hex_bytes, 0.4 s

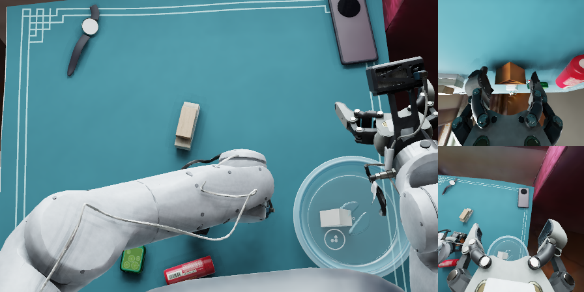R 238 808 293, -15 56 82, 98 -3 21, 121. L -53 1075 161, -35 94 1, -4 0 -100, 79. Camera 1092, 0 97 26, 100 0 0

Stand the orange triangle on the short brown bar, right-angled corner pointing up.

8008008008008008000007F88058007F97F87FA5F7
